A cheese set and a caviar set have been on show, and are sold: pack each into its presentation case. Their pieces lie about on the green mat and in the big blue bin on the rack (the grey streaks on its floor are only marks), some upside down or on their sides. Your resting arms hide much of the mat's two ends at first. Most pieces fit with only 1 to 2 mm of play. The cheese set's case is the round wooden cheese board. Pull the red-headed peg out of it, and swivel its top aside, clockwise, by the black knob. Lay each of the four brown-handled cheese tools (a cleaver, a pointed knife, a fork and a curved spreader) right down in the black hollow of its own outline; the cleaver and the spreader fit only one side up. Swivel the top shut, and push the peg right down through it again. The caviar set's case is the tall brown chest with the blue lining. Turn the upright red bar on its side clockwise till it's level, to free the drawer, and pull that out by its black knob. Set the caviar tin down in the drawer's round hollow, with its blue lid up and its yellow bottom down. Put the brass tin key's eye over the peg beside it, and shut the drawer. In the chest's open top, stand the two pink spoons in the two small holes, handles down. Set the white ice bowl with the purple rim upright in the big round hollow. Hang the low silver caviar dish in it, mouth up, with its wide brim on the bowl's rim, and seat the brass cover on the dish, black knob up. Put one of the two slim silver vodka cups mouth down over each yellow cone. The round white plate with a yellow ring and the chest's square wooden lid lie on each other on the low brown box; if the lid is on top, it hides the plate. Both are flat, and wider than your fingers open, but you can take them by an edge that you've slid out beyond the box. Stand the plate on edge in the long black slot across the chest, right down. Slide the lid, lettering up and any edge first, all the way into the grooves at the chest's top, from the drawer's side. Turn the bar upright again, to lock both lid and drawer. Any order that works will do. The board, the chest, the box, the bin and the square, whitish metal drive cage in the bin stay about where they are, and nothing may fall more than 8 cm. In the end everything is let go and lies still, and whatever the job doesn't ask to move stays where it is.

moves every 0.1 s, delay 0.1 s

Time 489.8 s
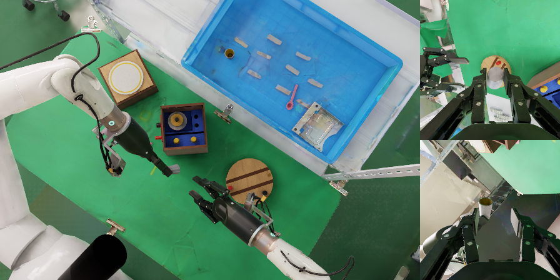C581 R482807268428541557479565427049e534762167 L462804276544581461435559549024e371715304

R516515495502492482500 L502499500480460520490e500494497
R516516495501491482500e503479512 L501499500480460520490e500495497
R515515495501491482500e503478512 L501499501480461520490
R517513496501491483500 L506508510485471512490
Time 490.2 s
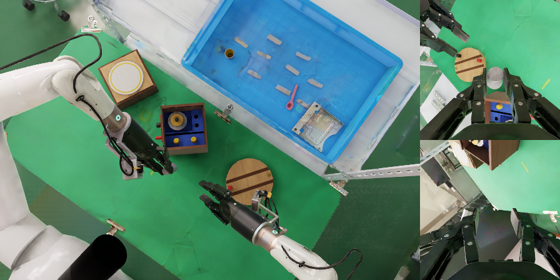C581 R488814265435557549505568427049e535756171 L463803274542582461409538483024e372712303

R517515496501490483500 L512518520491481505490
R516516495500489484500 L513524526492483503490
R516515495500488484500 L514523525492484503490
R509509497500493490500e500483509 L508514515495490501490
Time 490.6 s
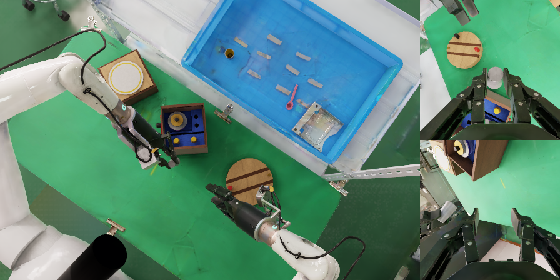C581 R496821262443571541531565431049e536750176 L467810282545580462416525452024e374715304

R509509497499493491500e499482509 L508514515495490501490
R515510498500490488500 L512519520493486502490
R510507500500493491500 L508515517496490502490
R509509497499493491500 L508514515496490501490
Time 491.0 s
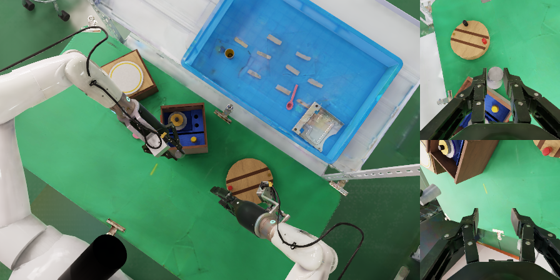C581 R500825261450579535548559435049e535744181 L471817289549579463424518437024e375721307

R514513495499489488500 L512518520493486501490e500519507
R510509497499492491500e498484510 L507516517495489501490
R510509497499492492500e497483511 L509514517496490500490
R514510498500488489500 L513518521494486501490
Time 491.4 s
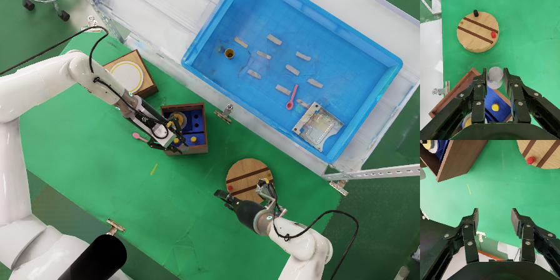C581 R504830258456586528563551441049e535741185 L475823295553577465434512426024e376727309

R510507500499492492500 L508514517495490501490
R510509499498492492500 L508515516496490500490
R513512496498489490500 L512520519494487500490
R510509497499491492500e496487511 L508517516495490501490
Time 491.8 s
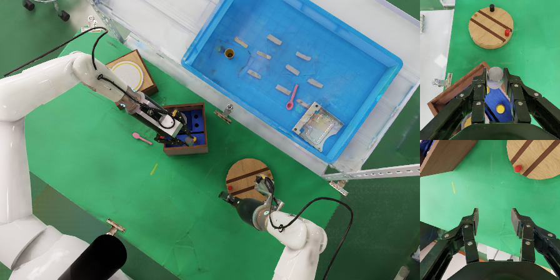C581 R509834258464591521576542451049e533737189 L479830302558575469447505415024e377732310

R509508497498491493500e495486511 L505519511497494501490
R511507499499491492500 L505522506498495500490
R510508499499491493500 L504524506498496500490
R507506499499494496500 L504512504499497499490
